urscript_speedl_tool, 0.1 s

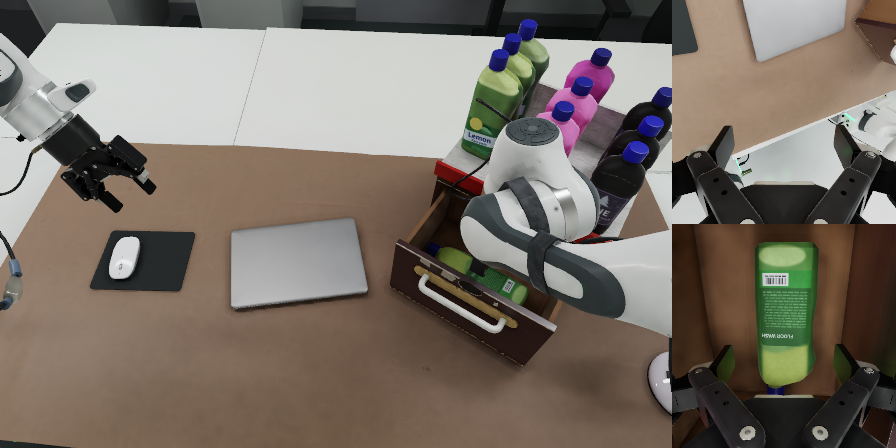R 295 770 497, 10 99 4, -58 9 -81, 88. L -352 614 514, 53 82 -23, 84 -55 -2, 88. Camera 924, -1 80 60, 100 1 0

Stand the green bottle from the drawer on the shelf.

speedl(in_tool([-0.002, 0.005, 0.082, 0.00, 0.00, 0.00]), a=5) # right
rq_move(0) # right
speedl(in_tool([0.000, 0.000, 0.000, 0.00, 0.00, 0.00]), a=5) # left
rq_move(0) # left
